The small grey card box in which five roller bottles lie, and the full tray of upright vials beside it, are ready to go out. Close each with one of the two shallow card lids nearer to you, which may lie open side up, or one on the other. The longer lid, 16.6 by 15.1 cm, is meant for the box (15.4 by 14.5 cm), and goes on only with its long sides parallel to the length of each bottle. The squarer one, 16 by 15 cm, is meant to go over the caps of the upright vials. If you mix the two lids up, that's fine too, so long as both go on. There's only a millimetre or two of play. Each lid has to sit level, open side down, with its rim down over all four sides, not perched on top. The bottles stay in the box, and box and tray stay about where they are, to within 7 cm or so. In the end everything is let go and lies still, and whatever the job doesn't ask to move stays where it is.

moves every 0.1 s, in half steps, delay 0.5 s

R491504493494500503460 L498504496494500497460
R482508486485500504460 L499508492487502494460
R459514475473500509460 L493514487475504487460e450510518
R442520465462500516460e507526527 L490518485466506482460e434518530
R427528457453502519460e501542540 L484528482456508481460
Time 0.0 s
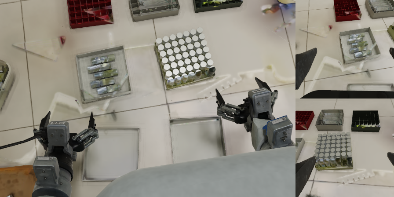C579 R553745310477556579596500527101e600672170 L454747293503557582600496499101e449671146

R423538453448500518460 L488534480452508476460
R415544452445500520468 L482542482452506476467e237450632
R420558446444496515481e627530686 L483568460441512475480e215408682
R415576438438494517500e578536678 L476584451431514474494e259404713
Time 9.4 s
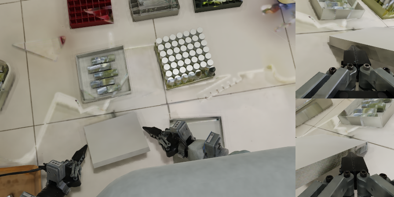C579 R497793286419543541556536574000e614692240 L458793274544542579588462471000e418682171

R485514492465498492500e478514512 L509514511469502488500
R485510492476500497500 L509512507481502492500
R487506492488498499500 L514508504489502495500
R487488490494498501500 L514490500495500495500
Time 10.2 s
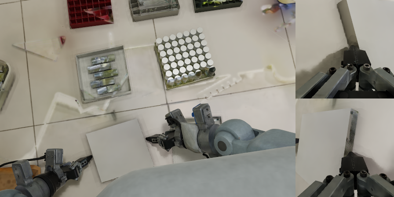C579 R499804280430571507565561546000e614691246 L460804267555569546578438500000e410679177

R466456587503506492500 L489458605501502506500
R463464590507508493500 L487464613505502507500
R463468592511508493500 L487470613507500509500
R466478587509508493500 L487480609507500509500
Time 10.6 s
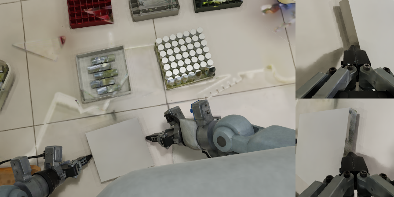C579 R498800283432573506567560543000e615690247 L460800270555571544579438502000e408678178

R465482591509508493500 L489482607507502509500e494522568
R465486591509508493500 L487488605507502509500e491518573
R467490589509510493500 L488492601507502509500
R470496579509508493500 L489498589505500507500
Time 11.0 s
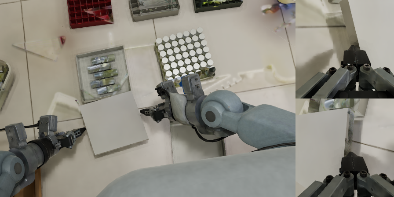C579 R494793301438577514574552542000e611691253 L455794289550575543583444501000e406681186

R478500570509506495500 L495500580505500505500
R482502546506504497500 L497502556505500505500e494504550
R487504529504504498500 L502504536e487496539
R489502509e492496517 L505506513
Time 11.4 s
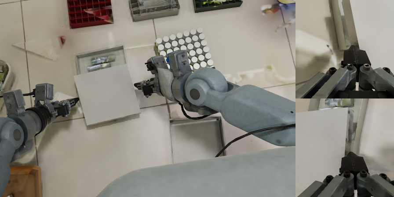C579 R489791321445580523580544541000e603694259 L450791310544576547587450499000e406686198

R490500499e498494514 L505500505
R495500495 L510498501
R495500493 L510498501
R495500493 L510498501
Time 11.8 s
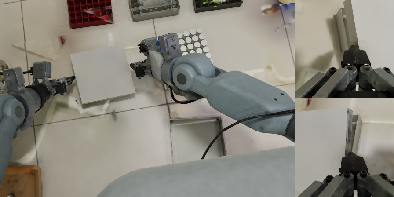C579 R487791334449581531584538539000e595695264 L447792325540577550589454498000e407688208

R493500493 L510498501
R493498495 L508498501
R493498495 L508496501
R493498495 L508496501
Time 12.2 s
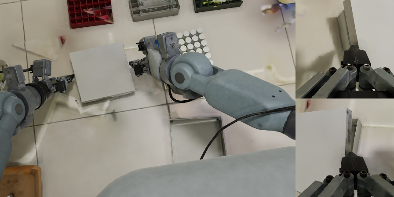C579 R486791335450580532584537539000e595695266 L447792326540577550589455498000e406688210

R493498495 L506498501
R493498495 L506498501
R493498495 L506498501
R493498495 L506498501
R493498495 L506498501
R493498495 L506498501
R493498495 L506498501
R493496491498502500500 L506496501500504498500
R495494489496504500500 L506496501498506498500
R489498489 L502502500
R489502493 L502506500e486490514
R491510495 L504514498e488490517
R489516495e493498511 L504518498
R489516495e492498513 L502520498
R492514497 L504518500
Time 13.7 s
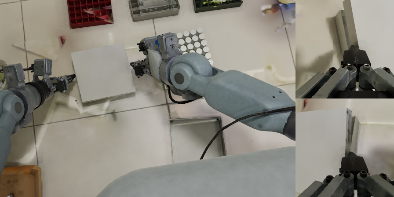C579 R487791334451581532585537537000e595695266 L447792326542577549589454496000e405688212

R492506503 L505510507
R489502507 L503504508
R489498509 L503500510e492492519
R489498507 L505500509e489490521
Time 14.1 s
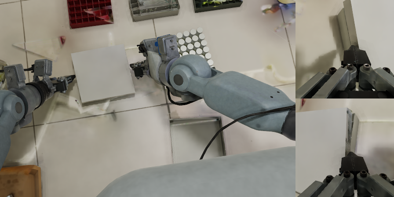C579 R487794334451581531585537536000e594695266 L447795326542577548589454496000e404687214

R488502503492498501500 L503506506492502499500
R488504501486498498500 L501508506486502496500
R489504505486500498500 L503508508488500497500
R491506505488500499500e484488530 L505510505488500497500
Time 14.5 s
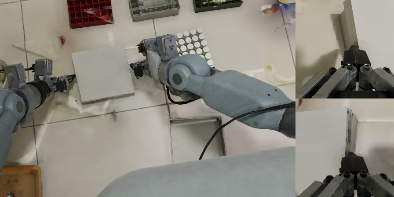C579 R487796335451581531586537536000e593695268 L447796327542577548589454496000e405687216

R492510501492500499500e489488529 L510512501490500497500e496494530
R492510501496498500500 L510510503e493490527
R489510495 L506512499
R485506492 L506512497
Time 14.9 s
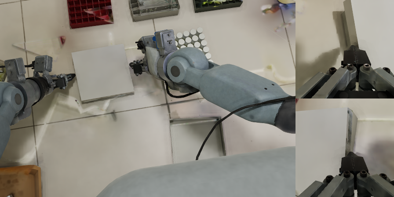C579 R486797336452584526586538534000e590694270 L446798328543579543588453498000e404686221

R487502492 L506506499
R487500490e497496508 L508504497e499498508
R495498491e505492511 L500502496
R503496494 L493500493
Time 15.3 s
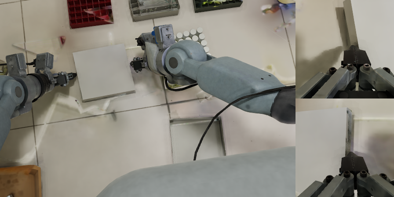C579 R487800337454586522587538532000e588693274 L447800328544581539588452501000e404686226

R509492495 L487496492
R512488501 L480492496
R515474506 L478476495e472472501
R519460508 L474462495e462462498
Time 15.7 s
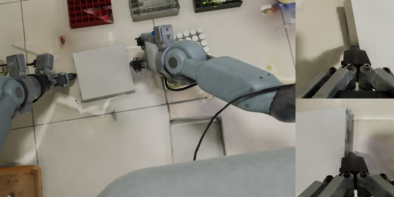C579 R486800337453586522586539532000e588692275 L447801328544581540588452501000e403685226

R519460512e532476516 L472464499
R515468512e526476519 L480472500
R515486510 L484486498
R513498506 L482498498
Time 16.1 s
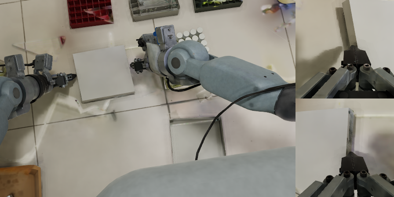C579 R487798335452585520585540533000e590691276 L447799327546580539587450501000e401684226

R511504505 L484504496
R513504508 L482506496
R513504508 L482506496
R513504508 L482504498
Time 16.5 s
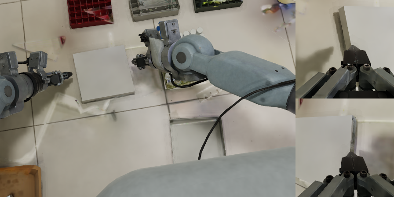C579 R488791336451585520585541533000e595688278 L445792327546580539587450500000e397679225

R511504505 L486504498
R507502505 L490502499
R504500502 L496502500
hold
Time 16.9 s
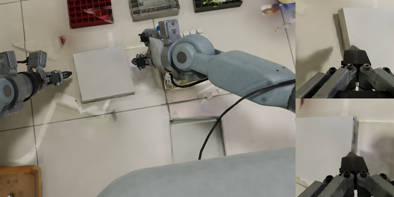C579 R488791336451585520585541533000e596687278 L445792327546580539587450500000e396678225

hold
hold
hold
R490500503 L509500507
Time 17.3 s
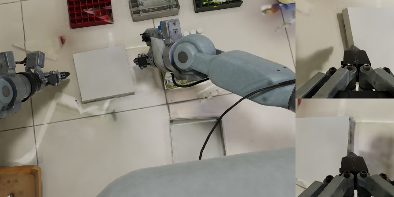C579 R490791336452585521586540533000e596687278 L443792327545580539587451501000e396678225

R479502508 L518498514
R467504510 L531498524
R462506512 L535500530e510504533
R464518512 L535512530e513506540
R469526510e457498523 L531524526
R485528504e471494521 L519526512
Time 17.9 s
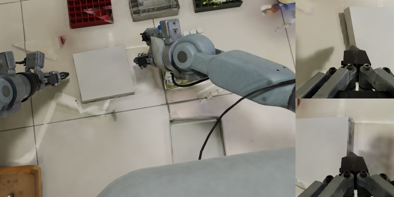C579 R489791337452585521586540532000e595687278 L443793327544581539588452501000e396678226

R498524502 L505520505
R502518500 L496514504
R498514498 L504510504e500494518
R498510498 L504508502e496490520
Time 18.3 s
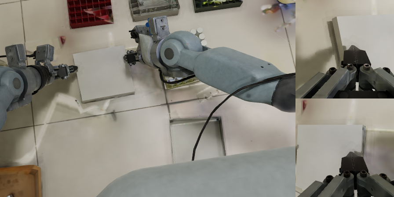C579 R481793339452585521586540532000e588689280 L450794332544581539587452501000e399680230

R502510496 L500510496
R503510494 L499508494
R503508494e499494508 L499506494
R503508494e499494508 L499506494
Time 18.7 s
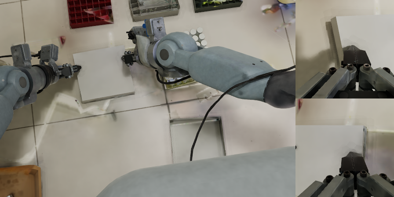C579 R480797340452585521586540532000e584688283 L451798334544580539587451501000e401682233

R505508495 L499506494
R505508495 L499506494
R505508495 L499506494
R505508495 L499506494
